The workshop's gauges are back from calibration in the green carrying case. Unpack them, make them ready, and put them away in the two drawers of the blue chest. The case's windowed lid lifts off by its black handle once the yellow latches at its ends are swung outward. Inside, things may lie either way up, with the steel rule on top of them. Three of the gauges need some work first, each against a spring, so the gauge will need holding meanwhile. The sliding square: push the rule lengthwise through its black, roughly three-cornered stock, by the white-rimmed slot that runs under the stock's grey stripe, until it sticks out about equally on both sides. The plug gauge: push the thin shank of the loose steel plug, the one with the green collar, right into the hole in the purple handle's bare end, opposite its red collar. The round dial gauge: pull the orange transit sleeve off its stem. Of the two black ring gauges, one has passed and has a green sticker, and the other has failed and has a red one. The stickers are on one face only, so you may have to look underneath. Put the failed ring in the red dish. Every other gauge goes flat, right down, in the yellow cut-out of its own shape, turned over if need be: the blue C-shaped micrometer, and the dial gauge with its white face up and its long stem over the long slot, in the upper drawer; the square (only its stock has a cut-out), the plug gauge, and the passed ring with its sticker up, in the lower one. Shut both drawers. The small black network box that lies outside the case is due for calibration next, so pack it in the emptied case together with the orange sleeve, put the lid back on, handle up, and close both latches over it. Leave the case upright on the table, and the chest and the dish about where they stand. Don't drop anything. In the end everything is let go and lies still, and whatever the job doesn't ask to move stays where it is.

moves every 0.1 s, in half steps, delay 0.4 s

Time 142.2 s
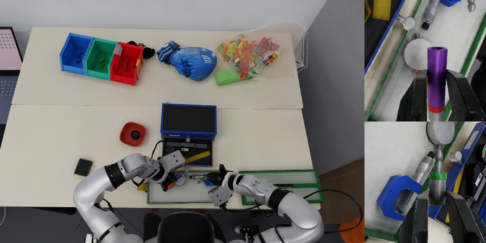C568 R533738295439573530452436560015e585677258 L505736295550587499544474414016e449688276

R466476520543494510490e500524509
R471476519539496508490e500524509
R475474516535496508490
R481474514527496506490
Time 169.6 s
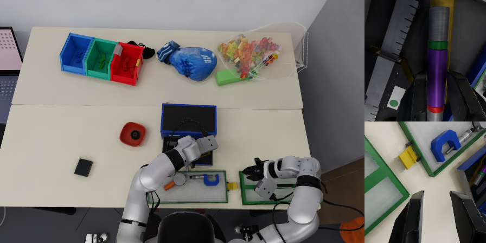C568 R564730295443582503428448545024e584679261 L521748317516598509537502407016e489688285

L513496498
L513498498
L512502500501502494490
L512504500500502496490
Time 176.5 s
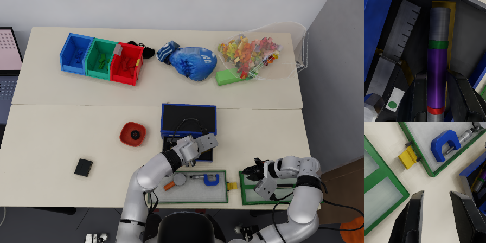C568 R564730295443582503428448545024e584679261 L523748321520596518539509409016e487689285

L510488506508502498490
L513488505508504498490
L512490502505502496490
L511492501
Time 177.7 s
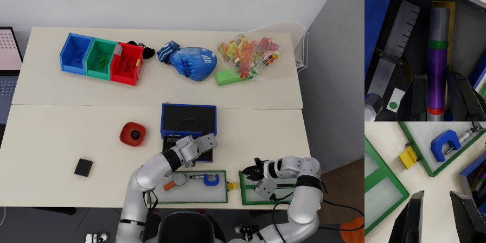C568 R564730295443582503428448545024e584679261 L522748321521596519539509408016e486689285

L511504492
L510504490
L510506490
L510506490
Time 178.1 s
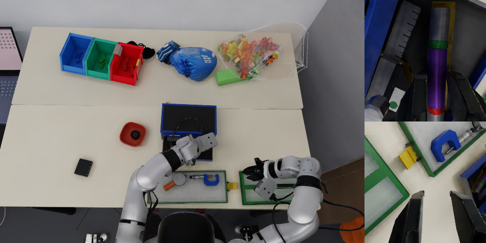C568 R564730295443582503428448545024e584679261 L523748322521596520539511408016e486690285

L510504490
L509504491
L509502491
L505496496
L504492497
L503490499
L503488502
L507488504505500496490
L510490503507500495490
L513490501507502495490
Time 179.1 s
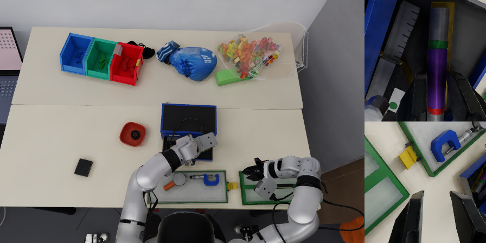C568 R564730295443582503428448545024e584679261 L523748322522596519538509408016e486690285

L514490499503502495490
L514492499501502494490
L513494501501500494490
L513498501501500494490
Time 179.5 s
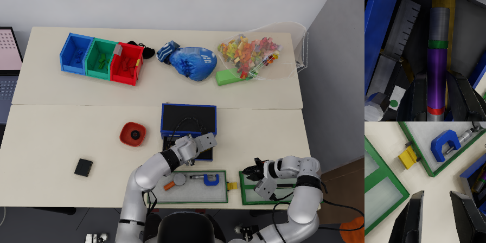C568 R564730295443582503428448545024e584679261 L522748322521596520538511408016e485690286

L514500499
L515504497498502495490
L514506496498502495490
L515506494498502495490
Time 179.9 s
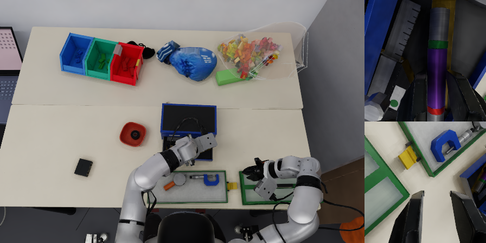C568 R564730295443582503428448545024e584679261 L522747322521595521538512408016e485690286

L514506492497504496490
L512506491497504496490
L513506489496504495490
L513506489496504495490
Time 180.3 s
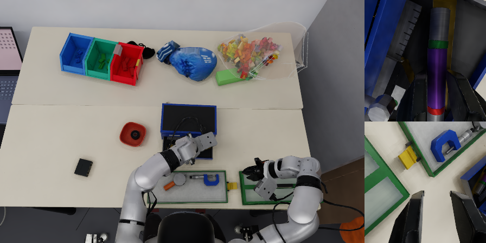C568 R564730295443582503428448545024e584679261 L522747324522595523539513409016e485690286

L511506488496502495490
L511506488496502495490
L511506488495502497490
L511504488495502497490
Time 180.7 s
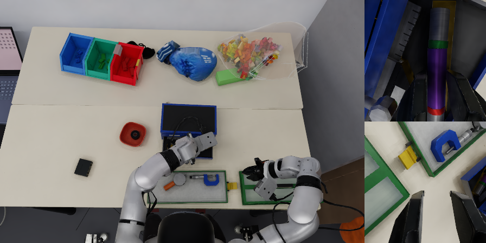C568 R564730295443582503428448545024e584679261 L522748324522595524539514409016e485690286

L510504490495502497490
L512504486495504497490
L511506488495504497490
L511504488495504497490
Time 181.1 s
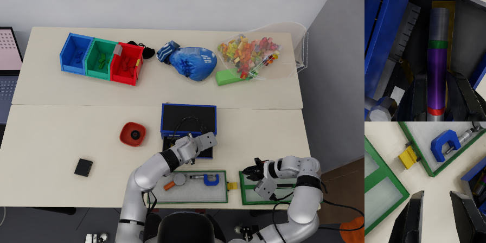C568 R564730295443582503428448545024e584679261 L522748324522595524539514409016e485690286

L513504489495504497490
L512502491
L510500494
L512498495
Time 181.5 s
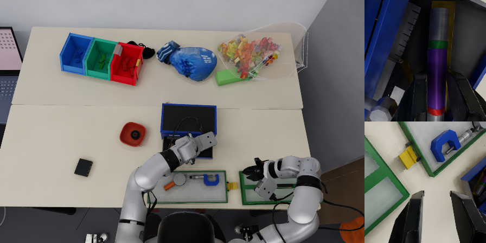C568 R564730295443582503428448545024e584679261 L522748324522595523539513409016e485690286

L513498498
L513496498
L513496498
L514496496
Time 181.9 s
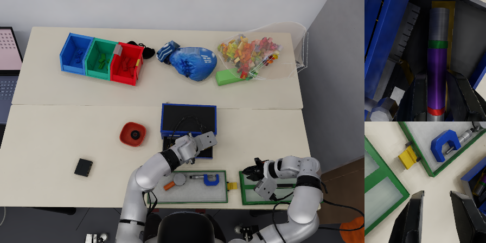C568 R564730295443582503428448545024e584679261 L522748324523595522538512408016e486690285

L514496496
L512496495
L512496495
L512496495
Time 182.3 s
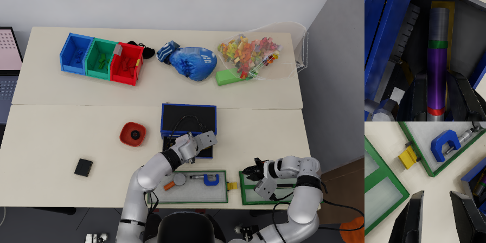C568 R564730295443582503428448545024e584679261 L523748324522595521538511408016e487690285

L511496497
L511496497
L511496497
L508496498
L504496500
hold
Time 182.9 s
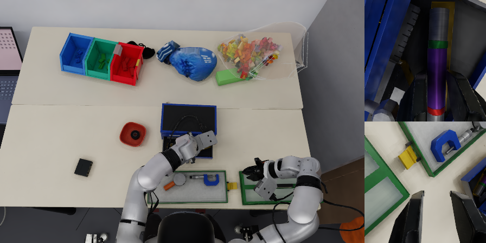C568 R564730295443582503428448545024e584679261 L523748324522595521538511408016e487690285

hold
L498498503
L498498503
L498498503
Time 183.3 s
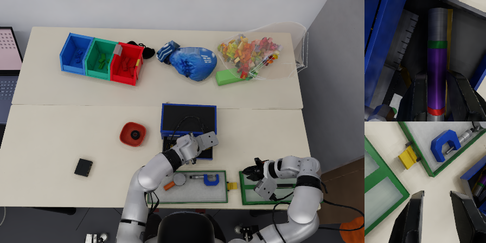C568 R564730295443582503428448545024e584679261 L524748323524595520537510408016e487690285

L498498503
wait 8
L498500499
L499500497
L498502495
L500502496
L500504496
L502506497
L502506497
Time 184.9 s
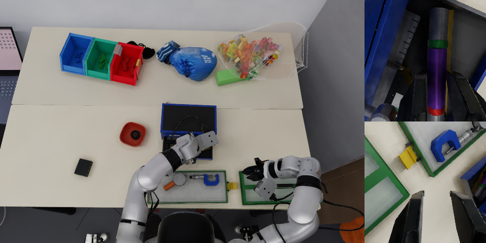C568 R564730295443582503428448545024e584679261 L524747324524595521537511408016e487690285

L502506497
L502504497
L502504497
L502502497
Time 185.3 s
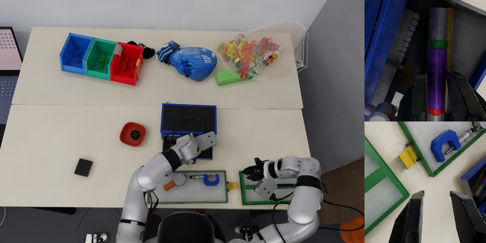C568 R564730295443582503428448545024e584679261 L524747324523595521537511408016e487690285

L502502497
L502502497
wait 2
L501502498500498500514
hold
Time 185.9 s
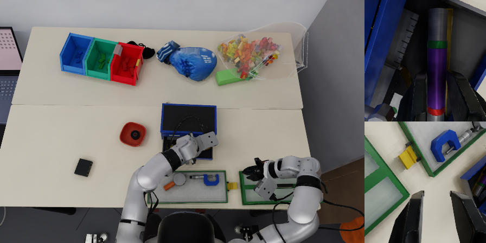C568 R564730295443582503428448545024e584679261 L524748324524595521537511408016e487690285

hold
L500504496497502501493
L495488493497502501492
L490474492500500500494
L482458488502500501525
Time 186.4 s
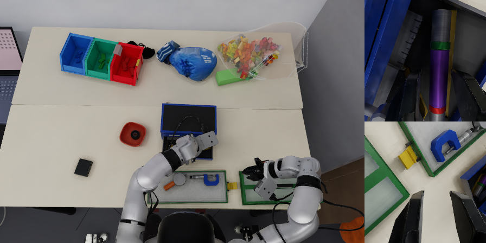C568 R564730295443582503428448545024e584679261 L524747324524595523538512408028e486690285

L481446485503500499525
L488460489503502499515
L499478493
L504490500
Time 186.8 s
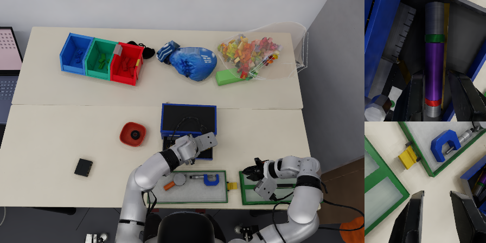C568 R564730295443582503428448545024e584679261 L522746322524595520538510408025e485689286

L501490507
L501490507
L501490507
L501492507
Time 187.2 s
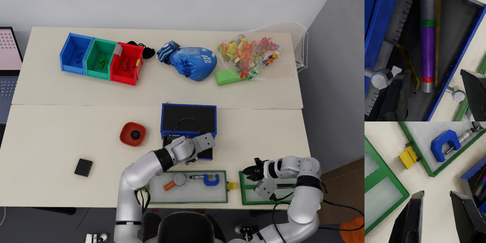C568 R564730295443582503428448545024e584679261 L520741320524595519537510408045e480686286

L500494504
L501498503
hold
hold
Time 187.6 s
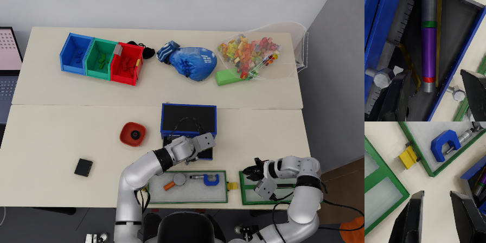C568 R564730295443582503428448545024e584679261 L520741320524595520537510408045e480686286

hold
R486504504506498494509 L487498495
R473508508511498488509 L471496491497502501500
R453514515521494479506 L447492480493504501500
R438518521525492475500 L432496469490504501500
R447514517522492480500 L445500472493504501500
R446514518523492479500 L448500469492508502500
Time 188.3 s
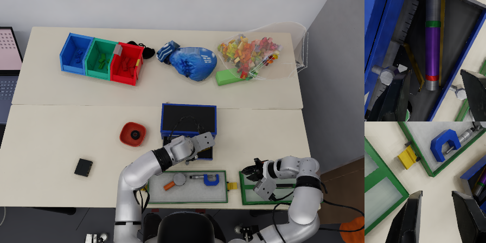C568 R563730295444583504427448545029e584679261 L519739321524595522537512408045e478685286

R442514523526492473500 L444498469491508500500
R448510519523492479500 L445498476493504501500
R444510519524492477500 L446496477495506502500
R442510523526492473500 L439498473495508502500
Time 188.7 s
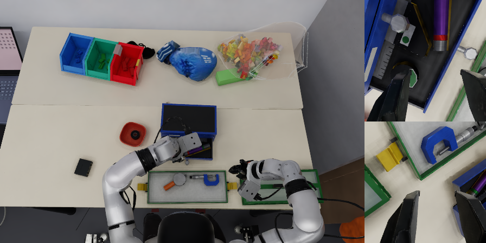C568 R554734298455588513419453535033e585676258 L508738317524595518536509407045e466683284

R447506521523492479500 L443496480495506502500
R449506522526492478500 L446496477495508502500
R445508525528492474500 L440496476495508502500
R445506520523492479500 L442496481496504503500
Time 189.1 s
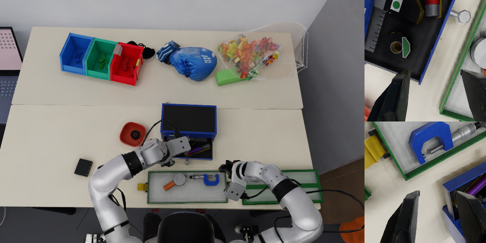C568 R546736300465591521412460527033e584676260 L498736314524596514535505406045e459681282

R448502524524494477500 L445498479495508502500
R444502526526492473500 L438496475493508501500
R447502521523490479500e452524546 L442496481495504502500
R452502524524494477500e445526541 L444498478495506502500
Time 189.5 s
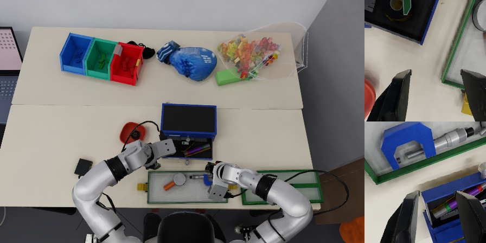C568 R536739302477593530406471518033e579678268 L487735310524596512533503406045e450678276

R446502527525494475500 L437498477494508503500
R445498525523492479500 L440498480496506503500
R464506528521498482500 L441498479494508503500
R469516526519498483500 L436496476492508502500
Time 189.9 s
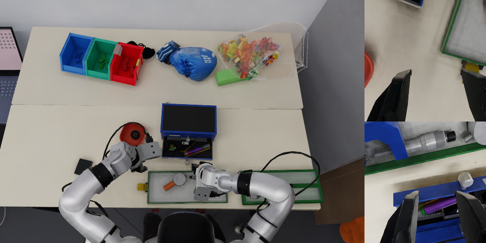C568 R528741305489592539402483511033e570681276 L478733307525597508531500405045e444676269

R471514523516496488500 L440496480494504503500
R489514537511500492500 L467502489
R501516548508500498500 L490504494
R498512565 L495504497
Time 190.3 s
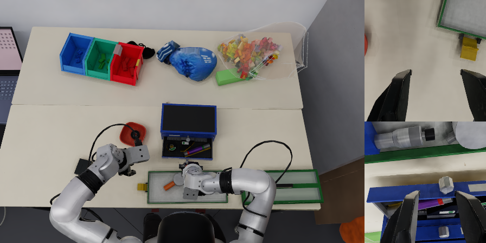C568 R519743307498588547400495505033e560685282 L468732303525597505527498404045e440676264

R500502578 L495504497
R501496585 L495506497
R501490585 L495506497
R501490573 L497504498
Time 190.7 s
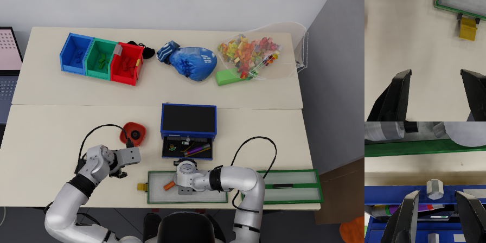C568 R517747314502586551400500505033e553687284 L463731302524597503526497403045e438675260

R500488562 L497504498
R501488544
R502488533
R500486521
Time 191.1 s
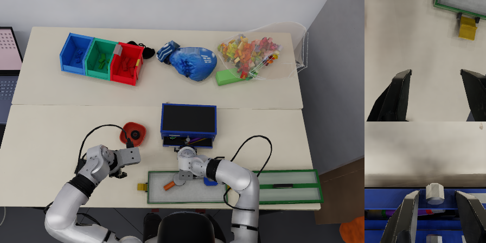C568 R517748326502586551400500504033e550688284 L462731302524597503526496403045e438675260

R499486513
R497488510
R498488508
R497478498503500499500
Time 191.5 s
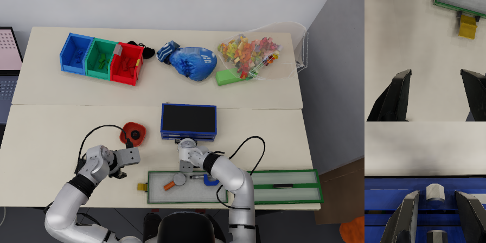C568 R518748332502586551400499504033e546689284 L462731301524597502526496404045e438675260

R497470489500500500500
R497476489
R493478492496500500500
R493476496495498502500
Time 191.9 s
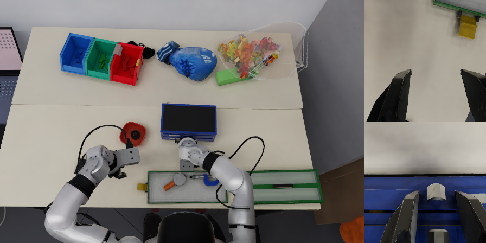C568 R518748332502586551400500504033e546689284 L462732301524597502526496404045e438676260

R495472497493498501500
R497476498495498502500
R497476501495500502500
R496478500
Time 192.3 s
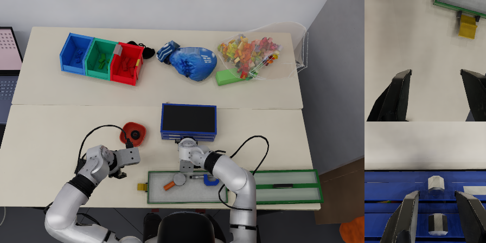C568 R518745331502587549400500505033e547686284 L462732301524597502526496404045e438676260

R497478501
R497482501
R497486501
R496488503
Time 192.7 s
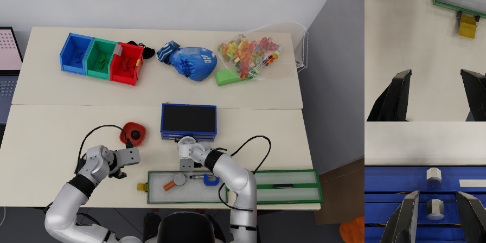C568 R518741330502589545400500504033e547684284 L462732301524597502526496404045e438676260

R496490503
R496490503
R498490503500500500467
R498490503500500500467
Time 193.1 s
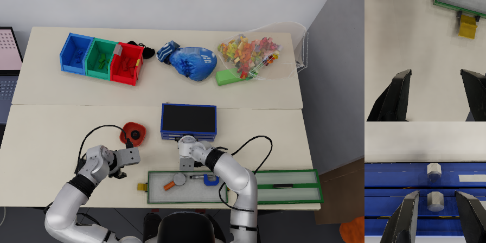C568 R518740330502589545400500504033e547683284 L462732301524597502526496404045e438676260

R498494503500500500480
R494494503502500501486
R494494503502500501486
R494494503502500501486
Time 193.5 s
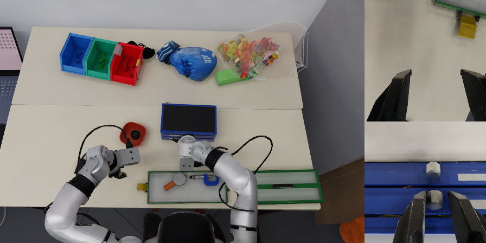C568 R518740329502590544400500504017e547683284 L462732301524597502526496404045e438676260

R495494504
R496496503
R496496503
R496496503
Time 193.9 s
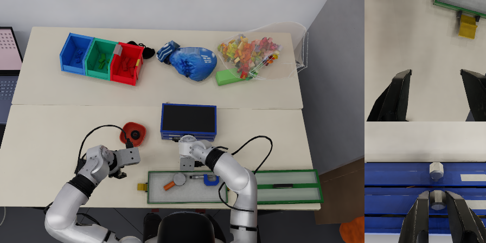C568 R518740329503590544400501505014e547683284 L462732301524597502526496404045e438676260

R496496503
R496496503
R496496503
R496496503
R497496489
R496498475
R497498448
R495498431
R494498419
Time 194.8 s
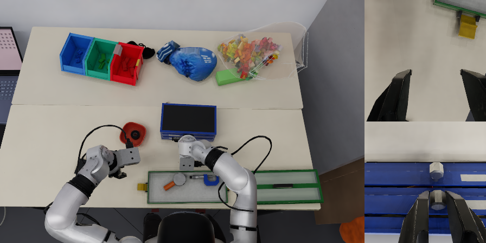C568 R518740329503590544400501505014e547683284 L462732301524597502526496404045e438676260

R495500417
R496500416
R495502417
R497502435
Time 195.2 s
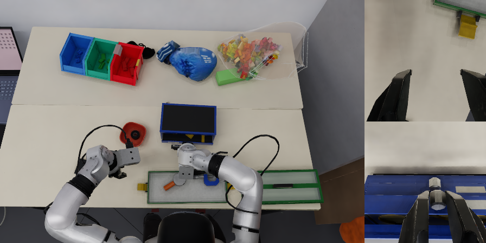C568 R517740319503590544400500505014e552681284 L462732301524597502526496404045e438676260

R499502452
R502502476
R504502489
R504504493500496500520
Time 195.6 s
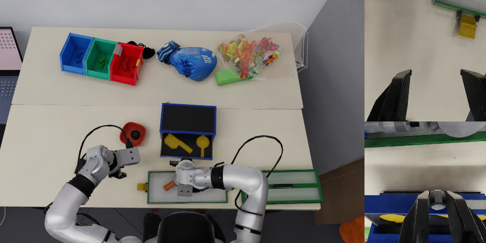C568 R516739307503590544400500505014e555681283 L462732301524597502526496404045e438676260

R504504493498496499520
R504508493497498498516
R513516489493500496500
R511516488493500496500
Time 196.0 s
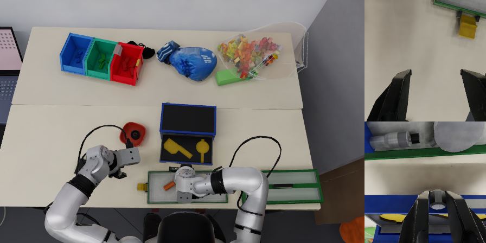C568 R516738304502589545400499505017e555681283 L462732301523597502526496404045e438676260

R508510490
R505506496
R502490492
R501472489
